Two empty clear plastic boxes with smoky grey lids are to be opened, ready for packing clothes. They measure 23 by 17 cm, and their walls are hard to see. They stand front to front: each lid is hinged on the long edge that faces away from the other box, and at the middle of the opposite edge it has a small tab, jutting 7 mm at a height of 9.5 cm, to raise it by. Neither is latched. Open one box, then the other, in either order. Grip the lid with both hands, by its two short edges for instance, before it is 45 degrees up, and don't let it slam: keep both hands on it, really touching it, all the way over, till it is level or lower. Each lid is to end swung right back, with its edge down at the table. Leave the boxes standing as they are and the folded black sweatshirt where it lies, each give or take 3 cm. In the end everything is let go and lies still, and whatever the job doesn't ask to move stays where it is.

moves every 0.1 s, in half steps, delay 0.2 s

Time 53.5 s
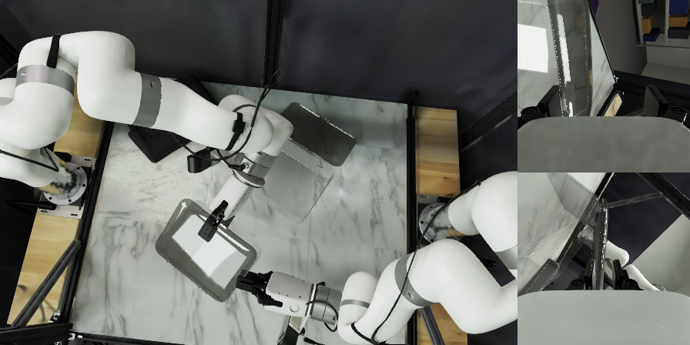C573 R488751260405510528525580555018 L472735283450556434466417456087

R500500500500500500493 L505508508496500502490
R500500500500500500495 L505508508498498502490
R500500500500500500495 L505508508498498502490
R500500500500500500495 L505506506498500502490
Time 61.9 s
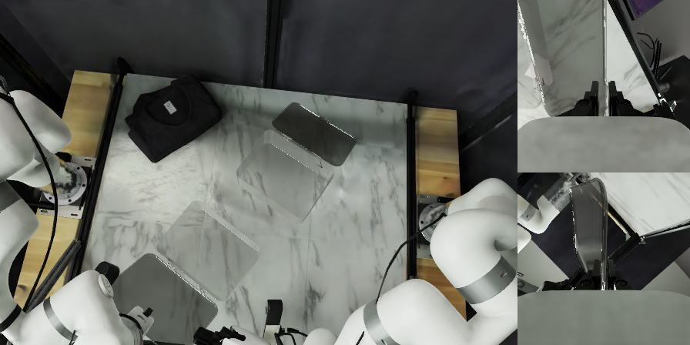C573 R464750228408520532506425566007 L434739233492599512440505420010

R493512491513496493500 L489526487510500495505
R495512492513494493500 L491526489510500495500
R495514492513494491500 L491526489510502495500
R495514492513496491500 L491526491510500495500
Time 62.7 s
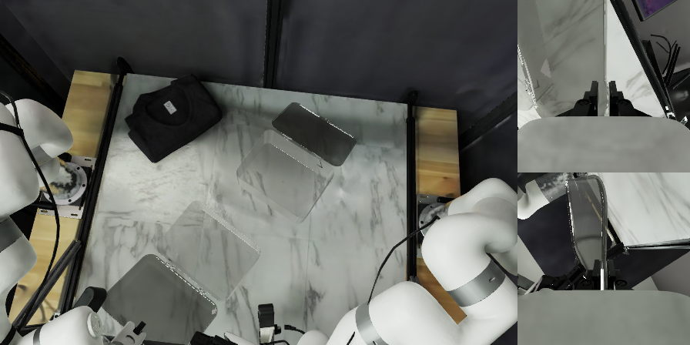C573 R462756225409527531491413549007 L430749228500597526442521422011

R495514494511496491500 L495528492510500495500
R495514494511496491500 L495528492510500495500
R497516494513496491500 L495528494510500495500
R498516496513494491500 L496528496510500495500
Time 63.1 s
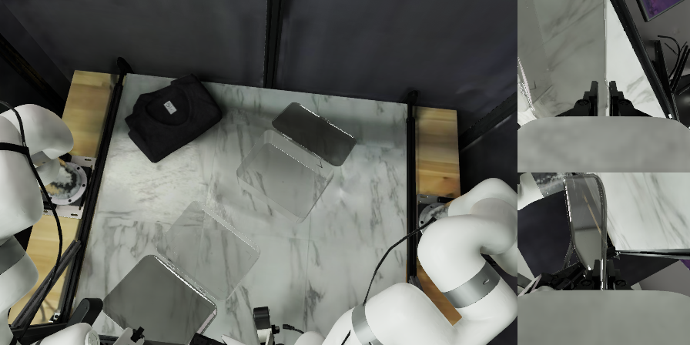C573 R461760225410531531483410540006 L429755227503595532443528423012

R498516496511494491500 L496530496510500495500
R498514496511496491500 L496530496510500495505
R498516496511496491500 L498530498510500495500
R498516496511496489500 L498530500510500495500
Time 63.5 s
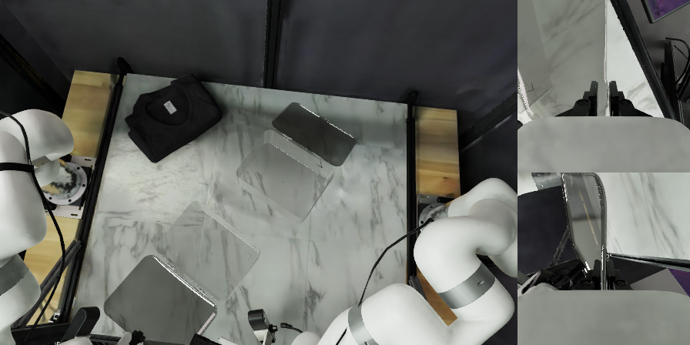C573 R461763224411534531475408531006 L429761226507592539444536425012

R500516498513496489500 L498530500510500495500
R500514498511496491500 L500528500510500495500
R500516498511496491500 L500528500510500495500
R500514498511496489500 L500528502510500495500
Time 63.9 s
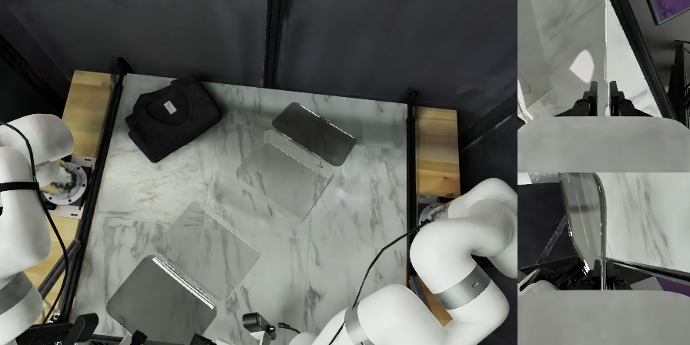C573 R461767224413539532467408521006 L429767226511589545446543428012

R500516498511496489500 L502530502510500495500
R500514498511496491500 L502528502510498495505
R500514500511496491500 L502526504510498495500
R500512500509496491500 L504524504508500495500
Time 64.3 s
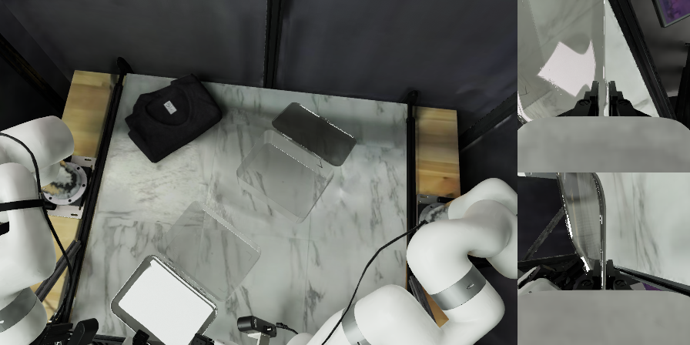C573 R461770224416543533459410512006 L429773226514585551448550431010

R500512500509496491500 L504522504508500495500
R502510500507496493500 L504518504508500497500
R502508500505498493500 L504516502504500500517
R502508500507500493500 L504514502500500498517
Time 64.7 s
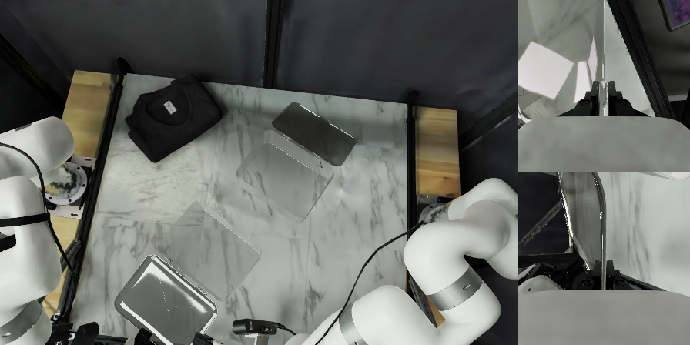C573 R461773225418546534453412505006 L429777227516581556450556434009

R500508500509500493500 L502506500500500498513
R502510500511500493500 L498498498
R502508500508500495500 L500494496
R500506498506500495500 L500492498
